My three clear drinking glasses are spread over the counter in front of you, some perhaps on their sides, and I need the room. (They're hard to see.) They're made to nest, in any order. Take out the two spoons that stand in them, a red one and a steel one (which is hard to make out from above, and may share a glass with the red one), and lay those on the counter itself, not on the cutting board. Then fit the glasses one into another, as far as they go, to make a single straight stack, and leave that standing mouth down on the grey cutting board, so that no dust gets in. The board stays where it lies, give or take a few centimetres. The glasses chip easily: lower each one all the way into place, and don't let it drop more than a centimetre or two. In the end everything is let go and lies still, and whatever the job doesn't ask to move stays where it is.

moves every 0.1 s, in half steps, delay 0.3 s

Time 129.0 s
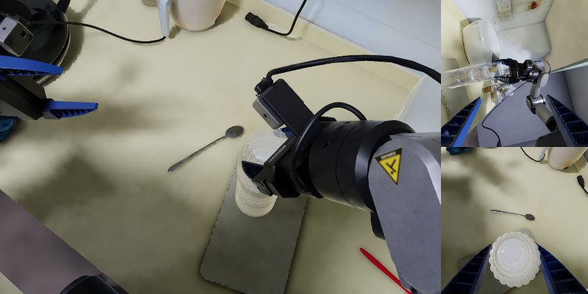C563 R517624312459577548571494570066e550574214 L451605325599491491490401486102e350614275

R509482489500500500506
R521460475
R529442464
R546434454499500498507
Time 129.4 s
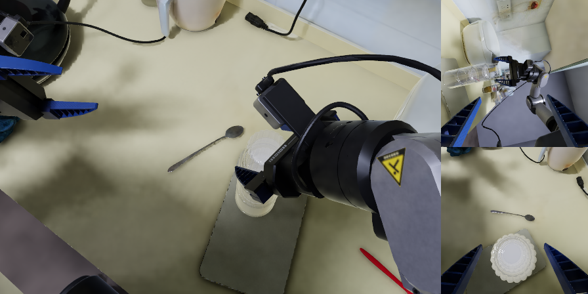C563 R517623312459577549571494570094e551573213 L451605325599491491490401486102e350614275

R553434447499500498507
R565440440
R569446438
R555464453e491444457
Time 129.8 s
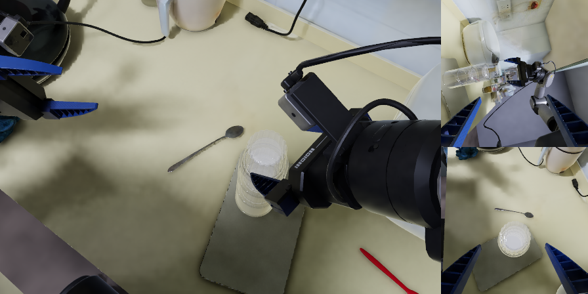C563 R524609303458577548570494571101e551564206 L451605325599491491490401486102e350614275

R536480469e490454470
R519494481
R507500492
hold
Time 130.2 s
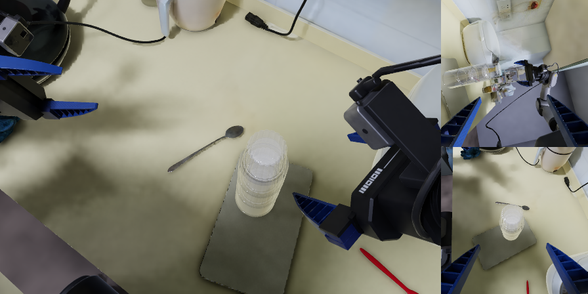C563 R535600293458577549571494571101e550555198 L451605325599491491490401486102e350614275

hold
hold
hold
hold
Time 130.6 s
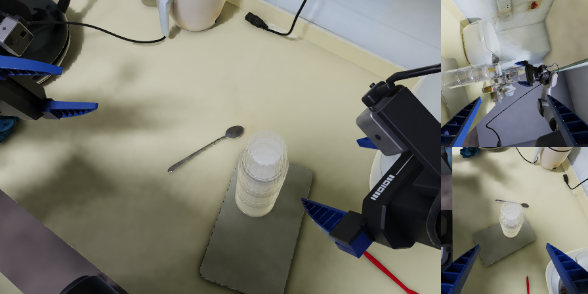C563 R535600293459577548571494570101e550553197 L451605325599491491490401486102e350614275

hold
hold
hold
hold
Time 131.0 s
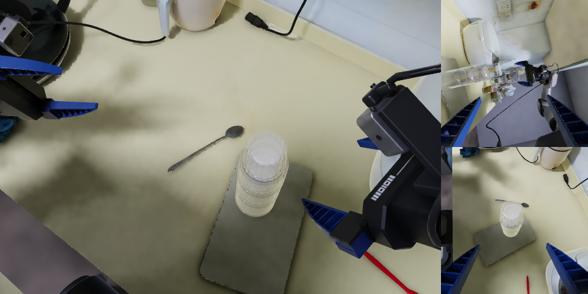C563 R535600293459577548571494570101e550553196 L451605325599491491490401486102e350614275

hold
hold
hold
hold
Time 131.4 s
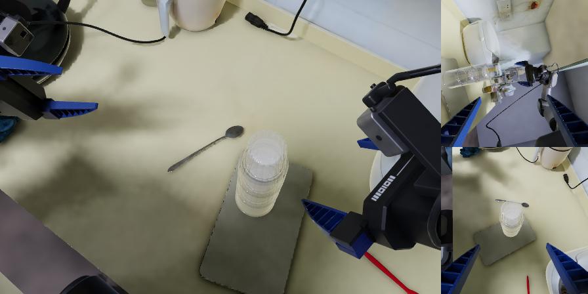C563 R535600293459577548571494570101e550553196 L451605325599491491490401486102e350614275

done
